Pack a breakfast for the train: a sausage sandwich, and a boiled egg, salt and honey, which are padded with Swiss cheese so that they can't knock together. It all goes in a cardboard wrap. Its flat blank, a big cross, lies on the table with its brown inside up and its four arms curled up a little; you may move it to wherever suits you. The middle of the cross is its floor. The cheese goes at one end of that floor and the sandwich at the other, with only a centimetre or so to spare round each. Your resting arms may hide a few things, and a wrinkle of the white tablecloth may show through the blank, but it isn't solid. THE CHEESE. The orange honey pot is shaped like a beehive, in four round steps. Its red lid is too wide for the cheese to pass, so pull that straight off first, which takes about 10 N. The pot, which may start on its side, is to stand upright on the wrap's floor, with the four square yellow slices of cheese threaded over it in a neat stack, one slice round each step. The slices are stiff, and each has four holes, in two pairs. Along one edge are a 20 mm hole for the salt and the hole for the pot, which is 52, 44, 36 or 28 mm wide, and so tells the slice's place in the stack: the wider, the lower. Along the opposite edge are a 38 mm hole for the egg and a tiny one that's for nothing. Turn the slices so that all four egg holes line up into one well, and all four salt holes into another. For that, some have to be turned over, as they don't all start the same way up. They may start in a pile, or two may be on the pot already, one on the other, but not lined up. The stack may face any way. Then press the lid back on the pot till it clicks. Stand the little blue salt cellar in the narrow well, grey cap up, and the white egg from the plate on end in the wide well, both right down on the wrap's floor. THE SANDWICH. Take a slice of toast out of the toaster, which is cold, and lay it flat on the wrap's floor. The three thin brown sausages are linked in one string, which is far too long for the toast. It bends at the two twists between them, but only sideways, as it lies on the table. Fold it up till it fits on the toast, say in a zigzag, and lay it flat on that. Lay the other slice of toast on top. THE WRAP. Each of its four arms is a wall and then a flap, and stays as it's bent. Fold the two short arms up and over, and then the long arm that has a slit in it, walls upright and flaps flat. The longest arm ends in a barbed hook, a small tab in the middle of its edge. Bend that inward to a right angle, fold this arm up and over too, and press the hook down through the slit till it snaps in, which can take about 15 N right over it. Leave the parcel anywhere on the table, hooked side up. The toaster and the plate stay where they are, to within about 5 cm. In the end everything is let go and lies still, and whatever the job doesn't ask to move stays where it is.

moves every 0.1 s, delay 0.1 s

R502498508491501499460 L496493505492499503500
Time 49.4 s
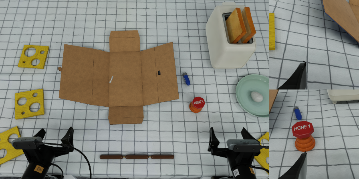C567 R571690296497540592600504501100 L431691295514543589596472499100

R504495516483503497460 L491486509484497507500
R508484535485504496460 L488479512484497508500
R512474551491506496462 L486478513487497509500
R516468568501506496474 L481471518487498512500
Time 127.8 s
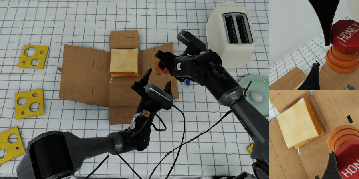C567 R520669342473585544583544465043 L516673337534512593582544464074

R499501502
R499501502
R499501502
R499501502
R499501502
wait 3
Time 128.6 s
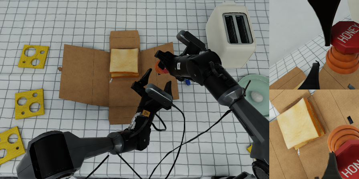C567 R520669343473585545583544465043 L515673337534512593582544464074

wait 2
L502501509498501500500
L505502517496501500500
L507504522494502501500
L510505521494503502500
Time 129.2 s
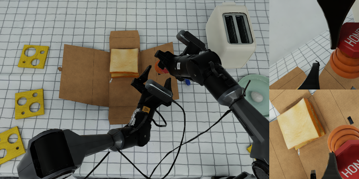C567 R520669343473585545583544465043 L515673341533513594583542465074

L509506516495503502500
L509505512497502501500
L508505510
L508504509
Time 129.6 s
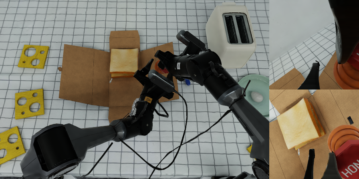C567 R520669343473585545583544465043 L518675347533517593583542462074

L506503506
L504502502
L504501499
L504501498
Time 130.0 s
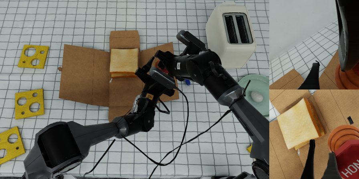C567 R520669343473585545583544465043 L518675349533518593583541462074

L504501498
L504501498
L504501498
L504501498
L503501499
L502500499
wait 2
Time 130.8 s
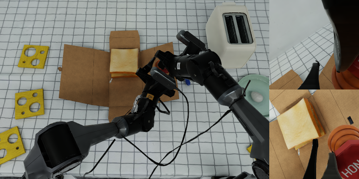C567 R520669343473585545583544465043 L519676349534519592582542461074

hold
L500500500500501500460
L500500500500501500460
L500500500500500500460
